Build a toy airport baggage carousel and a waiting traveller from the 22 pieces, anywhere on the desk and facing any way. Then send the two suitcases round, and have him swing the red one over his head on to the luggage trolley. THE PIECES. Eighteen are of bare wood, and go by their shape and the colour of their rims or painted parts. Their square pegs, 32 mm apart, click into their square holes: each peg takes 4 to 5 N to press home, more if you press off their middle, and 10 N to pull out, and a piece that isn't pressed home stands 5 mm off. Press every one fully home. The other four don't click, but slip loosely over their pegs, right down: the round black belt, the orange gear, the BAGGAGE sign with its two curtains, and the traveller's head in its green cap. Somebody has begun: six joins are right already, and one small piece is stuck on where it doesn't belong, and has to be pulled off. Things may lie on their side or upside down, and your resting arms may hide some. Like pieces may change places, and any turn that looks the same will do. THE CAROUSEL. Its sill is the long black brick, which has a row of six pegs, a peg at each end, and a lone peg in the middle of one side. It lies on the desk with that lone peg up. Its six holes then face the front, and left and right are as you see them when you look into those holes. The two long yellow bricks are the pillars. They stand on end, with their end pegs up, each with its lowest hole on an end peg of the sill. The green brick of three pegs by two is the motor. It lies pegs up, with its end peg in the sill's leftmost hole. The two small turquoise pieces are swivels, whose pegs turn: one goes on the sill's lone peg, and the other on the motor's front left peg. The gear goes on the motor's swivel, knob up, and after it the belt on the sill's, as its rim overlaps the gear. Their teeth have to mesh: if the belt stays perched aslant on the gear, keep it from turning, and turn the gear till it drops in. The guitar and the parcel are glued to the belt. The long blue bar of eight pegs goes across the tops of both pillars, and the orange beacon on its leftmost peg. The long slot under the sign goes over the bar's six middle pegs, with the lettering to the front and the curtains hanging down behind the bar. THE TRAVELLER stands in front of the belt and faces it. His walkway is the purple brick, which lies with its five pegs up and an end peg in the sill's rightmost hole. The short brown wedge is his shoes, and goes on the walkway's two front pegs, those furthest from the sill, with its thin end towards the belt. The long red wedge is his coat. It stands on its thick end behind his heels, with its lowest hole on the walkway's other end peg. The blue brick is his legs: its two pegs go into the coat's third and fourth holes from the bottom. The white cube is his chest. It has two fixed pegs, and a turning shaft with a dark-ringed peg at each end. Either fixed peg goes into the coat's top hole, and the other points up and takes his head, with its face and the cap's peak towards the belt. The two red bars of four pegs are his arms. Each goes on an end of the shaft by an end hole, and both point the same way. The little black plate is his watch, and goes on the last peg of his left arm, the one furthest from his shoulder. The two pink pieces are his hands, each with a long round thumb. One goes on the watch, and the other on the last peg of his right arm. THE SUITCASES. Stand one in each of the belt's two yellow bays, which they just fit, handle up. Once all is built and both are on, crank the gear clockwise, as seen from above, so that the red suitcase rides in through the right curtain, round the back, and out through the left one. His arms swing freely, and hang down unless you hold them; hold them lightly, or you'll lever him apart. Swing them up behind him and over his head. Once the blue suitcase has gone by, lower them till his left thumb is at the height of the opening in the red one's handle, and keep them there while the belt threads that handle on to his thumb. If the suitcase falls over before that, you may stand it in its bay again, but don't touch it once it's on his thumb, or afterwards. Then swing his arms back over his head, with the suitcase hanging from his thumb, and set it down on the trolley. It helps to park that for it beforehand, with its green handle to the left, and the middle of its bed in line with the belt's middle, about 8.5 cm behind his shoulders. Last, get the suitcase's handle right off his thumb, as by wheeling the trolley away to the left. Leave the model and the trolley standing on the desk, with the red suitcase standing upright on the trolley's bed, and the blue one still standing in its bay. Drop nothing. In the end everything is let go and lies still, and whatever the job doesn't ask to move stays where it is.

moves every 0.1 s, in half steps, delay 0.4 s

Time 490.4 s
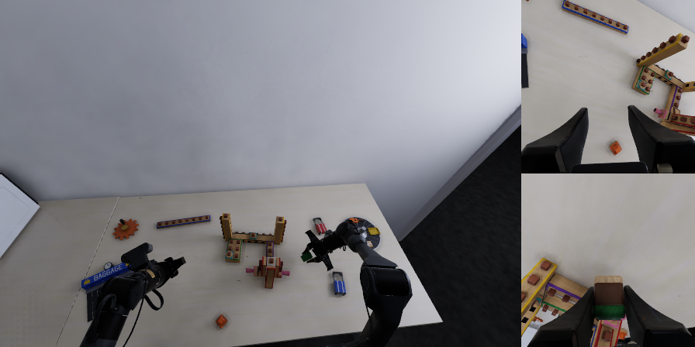C546 R552725345452588498550526418029 L432676315504584554587470539046

R492480474516454488490
R494478476517454489490
R495478477517454489490
R495478477516452488490
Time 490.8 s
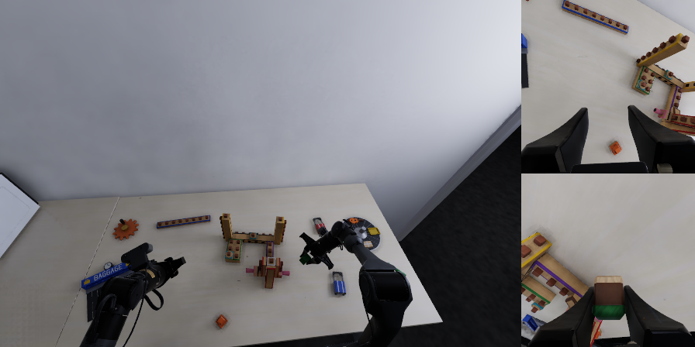C546 R549723342457590495570530435029 L432676315504584554587470539046

R495480477516452488490
R496480479516452488490
R498478480516454488490
R498478480514454489490
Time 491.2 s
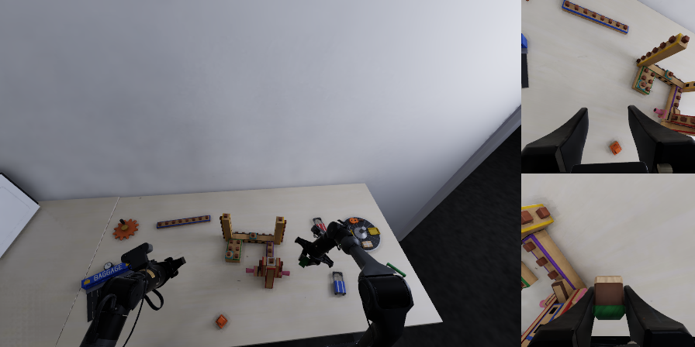C546 R547720339463593494585531457029 L432676315504584554587470539046

R499478479514454489490
R499480479514452489490
R501478480516452488490
R502478482516452488490
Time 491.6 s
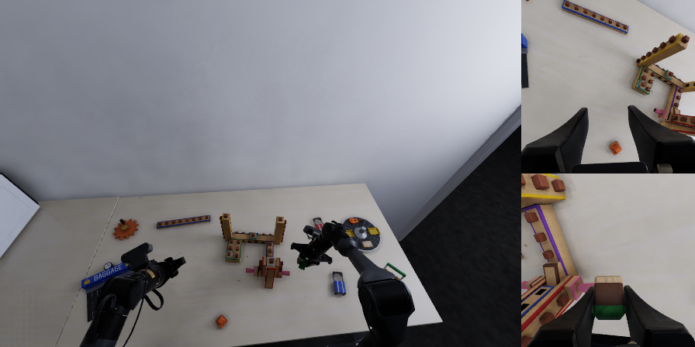C546 R545718337470595494594529483029 L432676315504584554587470539046

R502478482516454488490
R502478482516454488490
R503478483514454489490
R503478486513454488490
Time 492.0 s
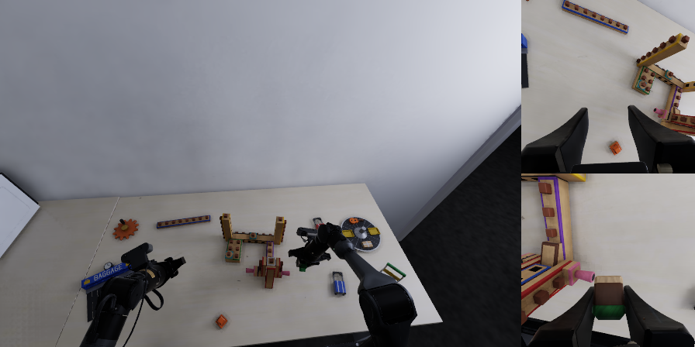C546 R544716334476597495596525509029 L432676315504584554587470539046

R503478486515454486490
R503476486515454486490
R503476489516454488490
R505476487515454486490
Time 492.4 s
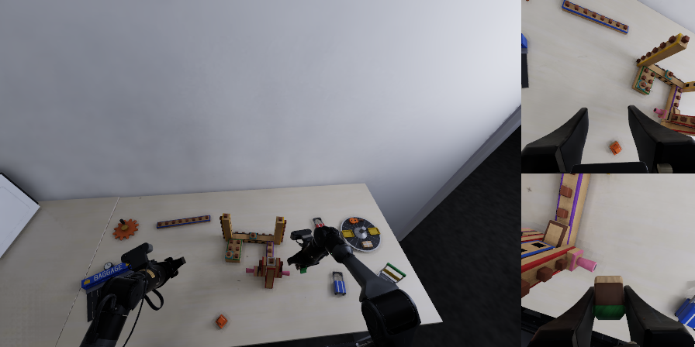C546 R543713332481598497592519535029 L432676315504584554587470539046

R506476489515454486490
R506476489515454486490
R506476492515454486490
R504476493513454485490
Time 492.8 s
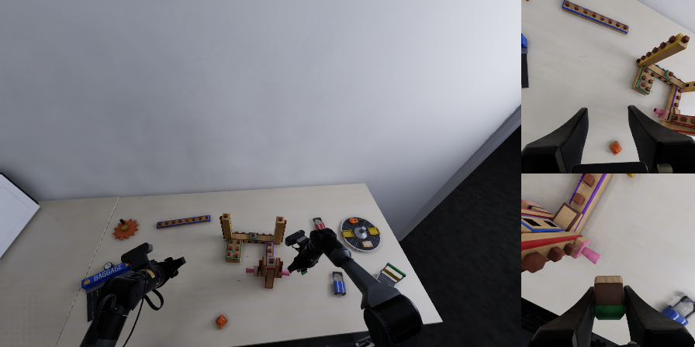C546 R542711330487599500581510558029 L432676315504584554587470539046

R504476493513454485490
R504474493513454485490
R506478497512468489490
R507484499507484493490
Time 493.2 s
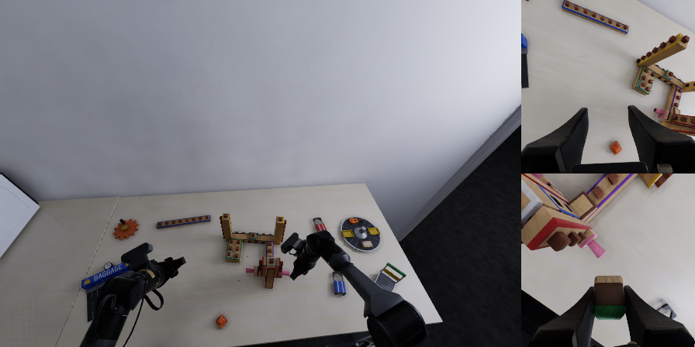C546 R542708328492600505564501577029 L432676315504584554587470539046

R507488502504494496490
R508490503
R510490502
R508490503
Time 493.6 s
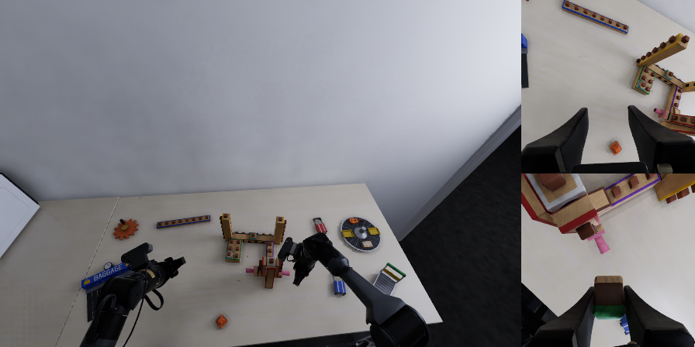C546 R541706327496600508548495588029 L432676315504584554587470539046

R507490502
R507490502
R508490503
R510490502
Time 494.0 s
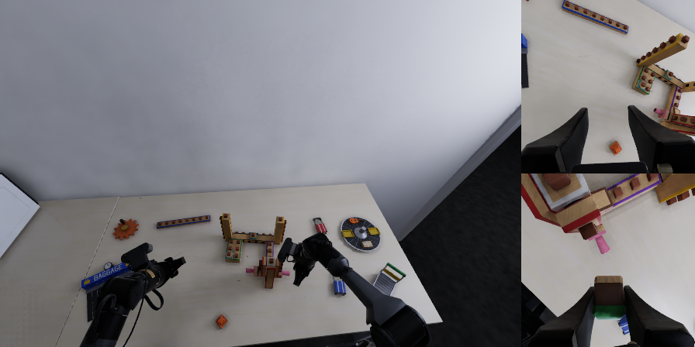C546 R541706327496600508547495588029 L432676315504584554587470539046

R510490502
R507490502
R507490502
R508490503
R508490503
R508490503
R508490503
R507490502
R507490502
R507490502
R506490503
R504492502
R504492502
R504492502
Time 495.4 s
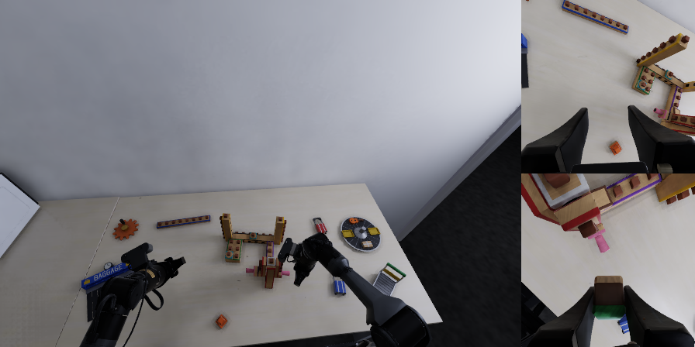C546 R541706327497600508547494588029 L432676315504584554587471539046

R506492503
R503486500507486496490
R500482500510472490490
R499478499513460488490
R497478497512456486490
R497478497512456486490
R497478500513456485490
R496476501513456485490
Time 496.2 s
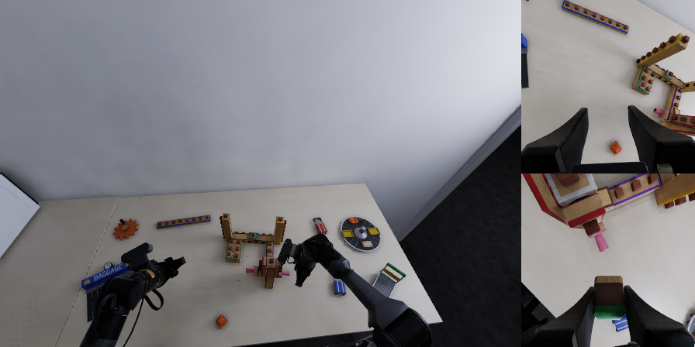C546 R541704327499599512536489593029 L432676315504584554587471539046

R496476501513456485490
R494476503513456485490
R494474503513456485490
R493474504513458485490
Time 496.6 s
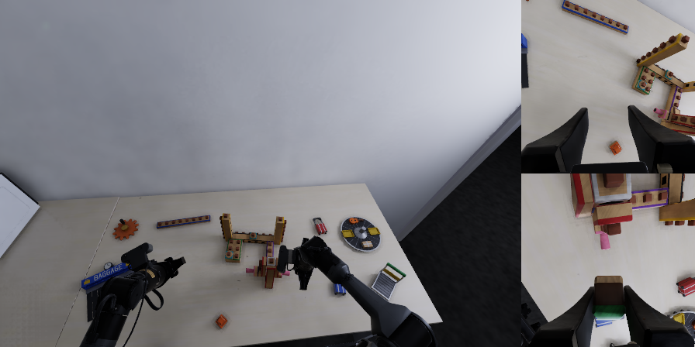C546 R540701326503598518510481598029 L432676315504584554587471539046

R491474505513458485490
R490472507515458483490
R488472508513458482490
R487472510513458482490
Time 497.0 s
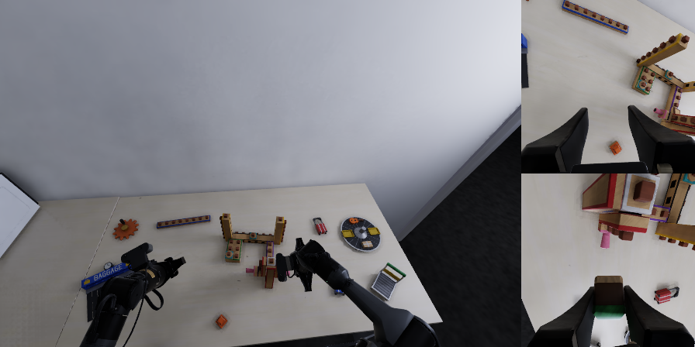C546 R539699326505597525484476596029 L432676315504584554587471539046

R487472510513458482490
R484472512513458482490
R481472512513458482490
R480474514513458482490
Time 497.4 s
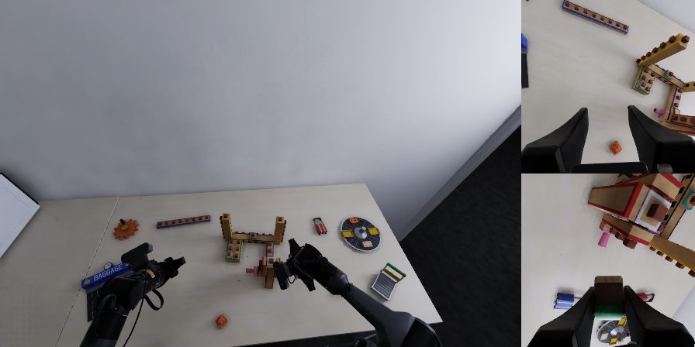C546 R537696326507594532459473587029 L432676315504584554587471539046

R477476513513458482490
R473478515515458481490
R467480517513458479490
R464484520512458478490
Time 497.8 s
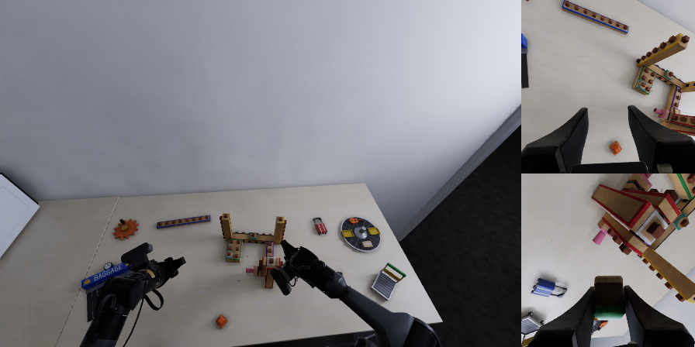C546 R534693328508592539437474573029 L432676315504584554587471539046

R460488521512458478490
R458490520512458478490
R456490520513458479490
R451488521513458479490
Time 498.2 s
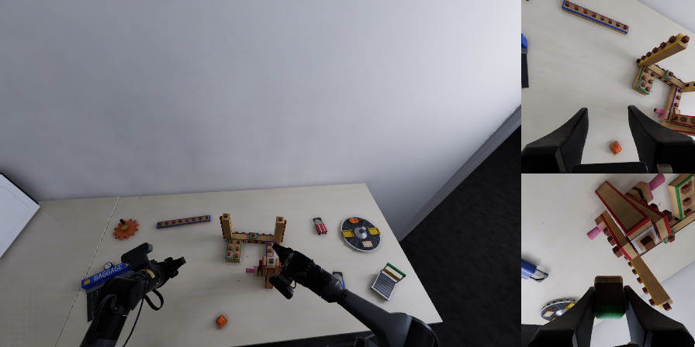C546 R530690329507588547419478555029 L432676315504584554587471539046

R449488518513458479490
R450490517513462479490
R454494516513464482490
R466496513509476489490
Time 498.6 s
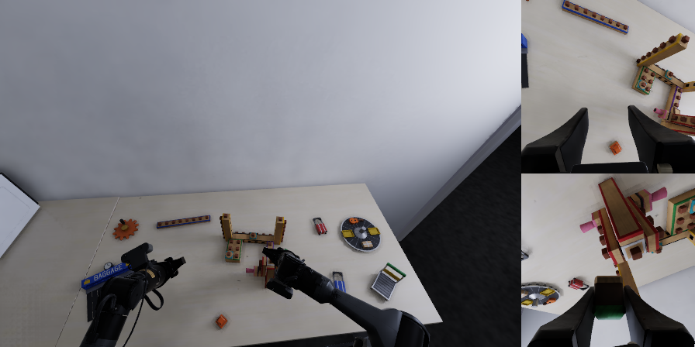C546 R524689331507585552407487533029 L432676315504584554587471539045

R473502512509480492490
R476508509507484493490
R479512509506486495490
R484512507504490496490
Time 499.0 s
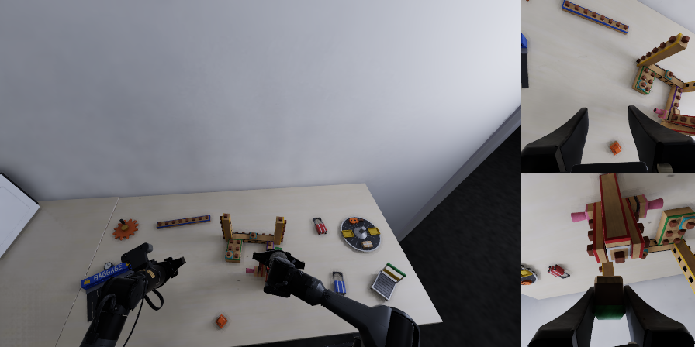C546 R517688332505582558401496514029 L432676315504584554587471539045

R489516505503494497490
R491518505
R493522504
R494520505
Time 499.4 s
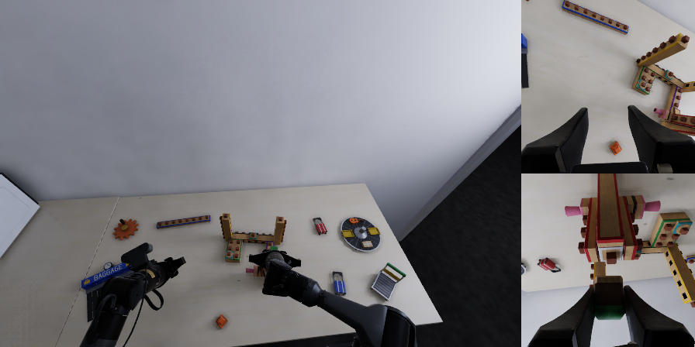C546 R515689333504580560400499508029 L432676315504584554587471539045

R494514505
R494508505
R494506505
R496506504
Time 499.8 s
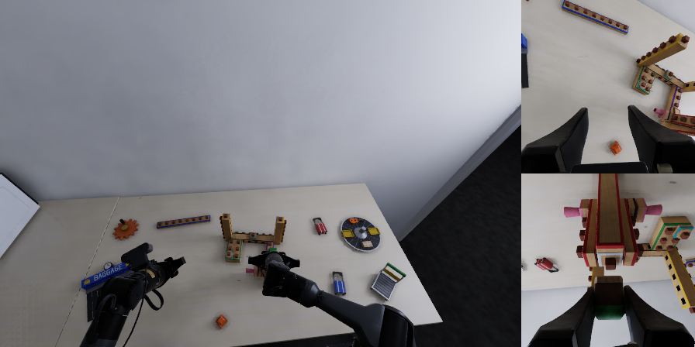C546 R515691333504580560400500506029 L432676315504584554587471539045

R496504504
R497504503
R497502503
R496502501
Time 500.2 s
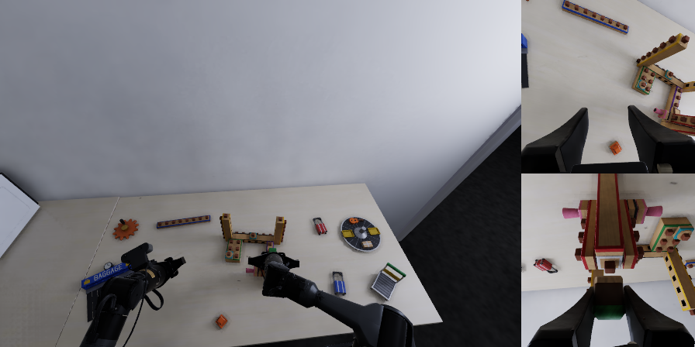C546 R515692333503580560400500506029 L432676315504584554587471539045

R496502501
R497502503
R497502503
R497502503
R497502503
R497502503
R497502503
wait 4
R500506500503500500490
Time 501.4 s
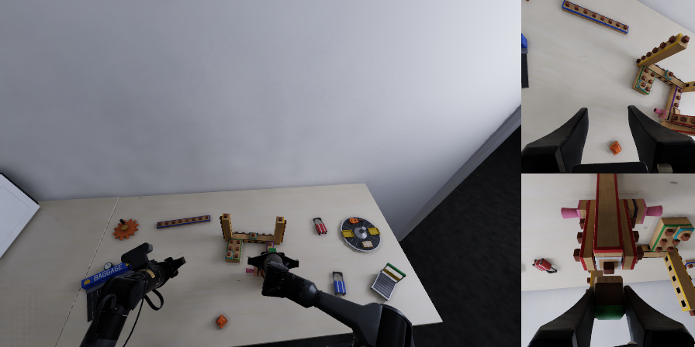C546 R514693333503579561400500506029 L432676315504584554587471539045

R501510499506498500490
R501516499
R501516499
R499510499
R499512499
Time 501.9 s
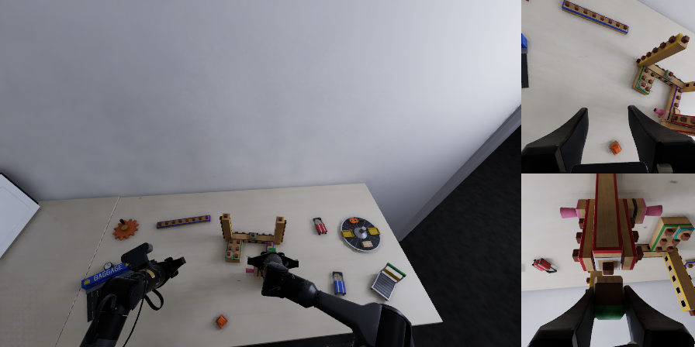C546 R514694333503579562400500506029 L432676315504584554587471539045

R500514500
R500514500
R501510499
R501504499
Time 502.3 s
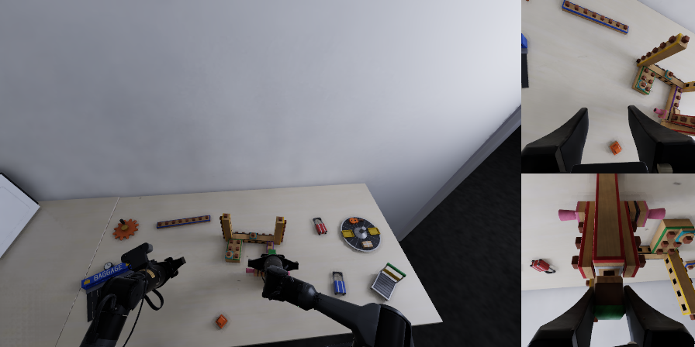C546 R514696333503578563400499505029 L432676315504584554587471539045

hold
hold
hold
R501502499499500499518
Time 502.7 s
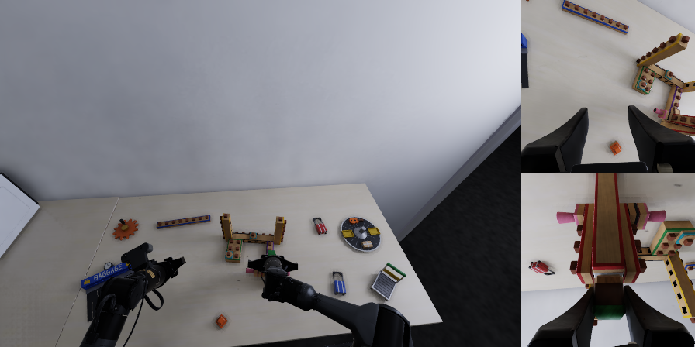C546 R514697333502578563400499505029 L432676315504584554587471539045

R501500499499500499518
R501500499500500500511
hold
hold
hold
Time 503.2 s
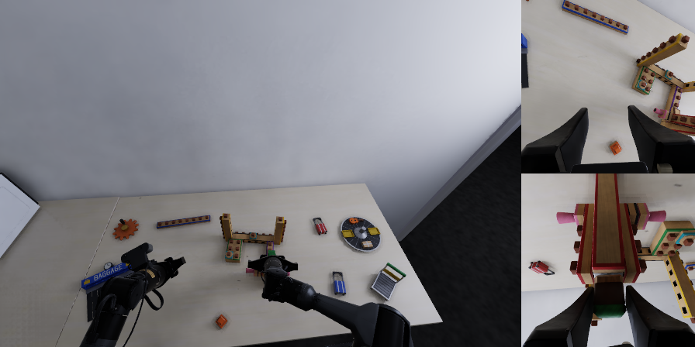C546 R514697333502578563400499505044 L432676315504584554587471539045

R502488490 L495500515501498501500
R501476480 L491500528503496503500
R505456468499504501500 L480502555507496504500
R511438462498510504500 L470502573510494507500
R525442474498518510489 L462502585512494510500
R537454487497524514489 L458502586515496510500
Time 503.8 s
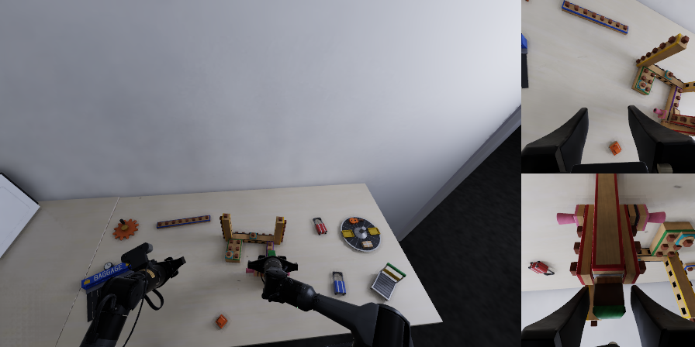C546 R513697332502578563400499504045 L432676316504584555587470539045

R542466498497528517494 L458504584514496512500
R545472504497532517500 L455504581514496512500
R545474507498532518500 L451506579514496512500
R545476507498532518500 L447508580514496512500
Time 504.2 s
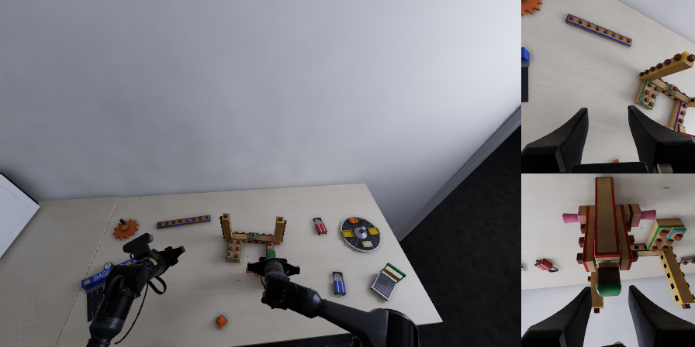C546 R515689328502577563400496509035 L427679328499582557586472542045

R547478506498532518500 L444510578512496513500
R548480504498532518500 L443512576512496513500
R548482504498532518500 L440512573514496515500
R535488500497524514500 L459504550510498510500
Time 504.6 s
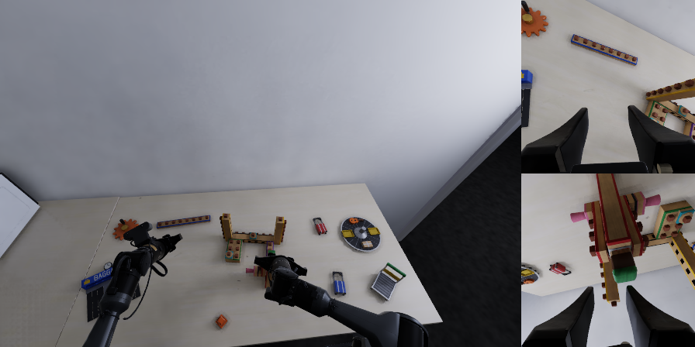C546 R521686329505578563404487523034 L419682340493579561586474543045

R534492501495524513500 L458506548510500510500
R537494501497526514500 L449510551510498513500
R542492504497530517500 L437518559511498514500
R534494501498522513500 L456510544510498510500
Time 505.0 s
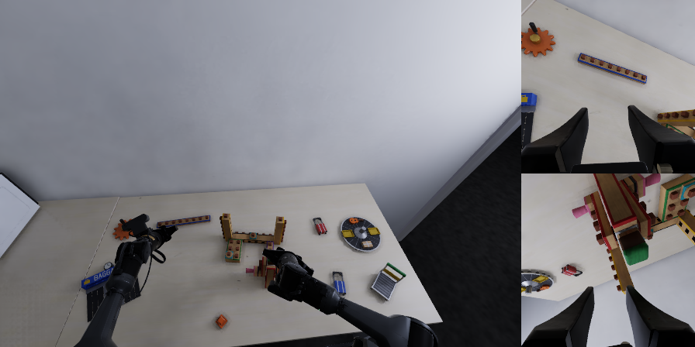C546 R526683331506578562410478537034 L411686351486575564586477545045

R530496502498522513500 L452510542510498510500
R531496504497526514500 L443514545510498513500
R534496507497530517500 L432520550511498514500
R527496502498522513500 L451512538508500512500
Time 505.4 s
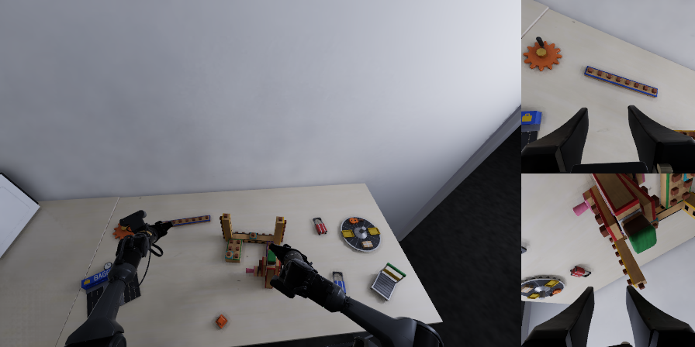C546 R531682332508579561416472547034 L403690358482572566587480546045

R525494504498522513500 L452514537508500512500
R527496505498526516500 L445518538508500512500
R531498507497530517500 L431526543510498513500
R532498508498532518500 L427532542510498513500
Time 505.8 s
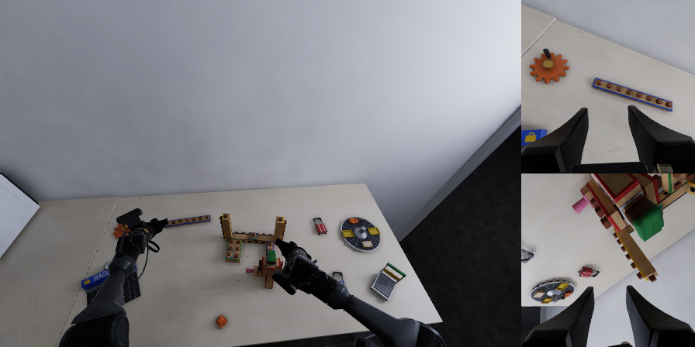C546 R534682333510579560424467556034 L394695364477569568587483546045

R531498509498532518500 L427534539511500514500
R531498509498532518500 L427534536511500514500
R521496505500522514500 L450518525508502512500
R520496506500522514500 L450518523508500512500
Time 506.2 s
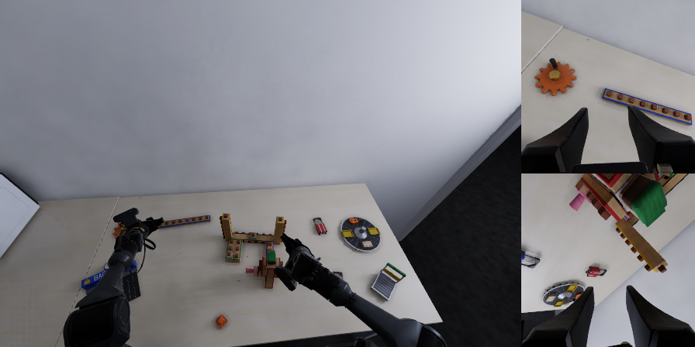C546 R538683335513580558434463566034 L385701369473566570587486547045

R521496508500526517500 L441522522510500513500
R524498511498530518500 L430532525509500516500
R515496508500522514500 L447522517507498510500
R517498509500522514500 L449522513507498510500
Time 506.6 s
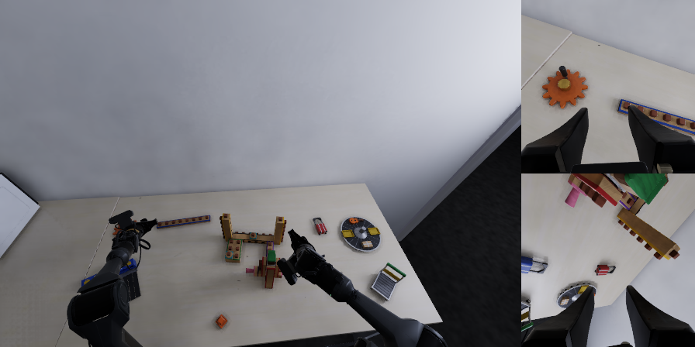C546 R542683336515581556446459574034 L375708373469562572587489547045

R518500510501524516500 L442526511510498510500
R522502515501528518500 L432536512511498512500
R522504518499532520500 L426544506510496513500
R523506519501534521500 L429546506511498514500
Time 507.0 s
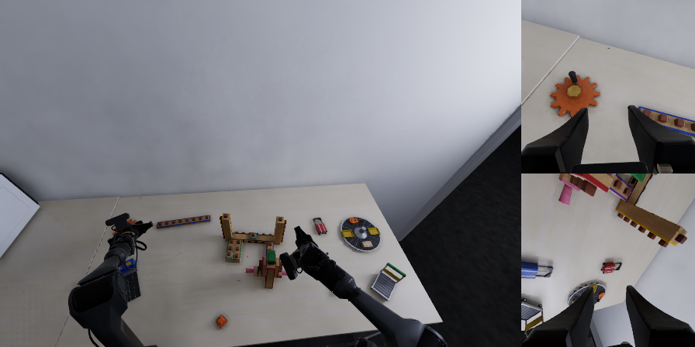C546 R545683338517582554458456579034 L367715374465559573588494547045

R519504518501530518500 L443534507510500513500
R521504519502534520500 L449530510508500512500
R525506523502538523500 L453528514507500510500
R529508525502542526500 L464520523505500509500
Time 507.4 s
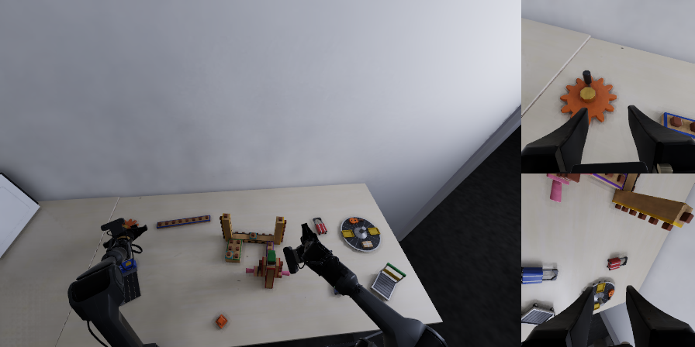C546 R550684340519583552475453585034 L356724375461555574587496548045

R530508526503544527500 L477514528504502504500
R530508526503544527500 L488502522
R533508526505544526500 L491494514
R533508526505544526500 L496490507
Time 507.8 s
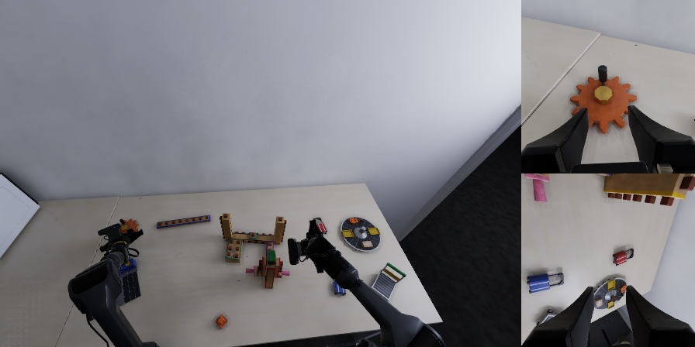C546 R555686342521585549496451587034 L349731376459551575587498549045

R533510526505546526500 L496490507
R535510528506546524500 L497492506
R536510527506546524500 L497492506
R537508528506544524500 L497492506
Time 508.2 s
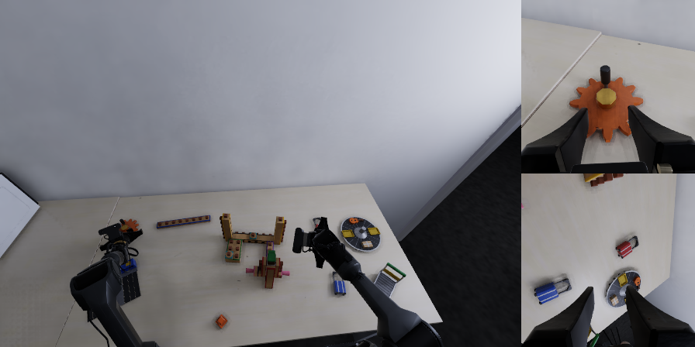C546 R561688346522586545523450584034 L348733378459551576588498548045

R537508528506544524500 L497492506
R537508528506544524500 L497492506
R539510527508546523500 L497492506
R539510527508546523500 L498494504
